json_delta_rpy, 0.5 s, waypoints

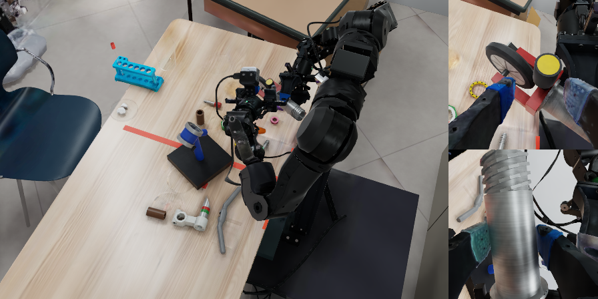R 134 -93 215, 1 99 -15, 39 14 91, 35. L 199 -96 258, -4 -94 -35, -95 -7 30, 40. Camera -20 739 1240, 21 -52 -83, -93 -38 0

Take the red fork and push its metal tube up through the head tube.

{"right": {"rotation": {"roll": 0.1, "pitch": 0.0, "yaw": 0.1}, "grip": 0.00}, "left": {"position": {"x": -6.7, "y": -24.3, "z": -6.4}, "rotation": {"roll": -0.9, "pitch": -0.3, "yaw": -0.1}}}
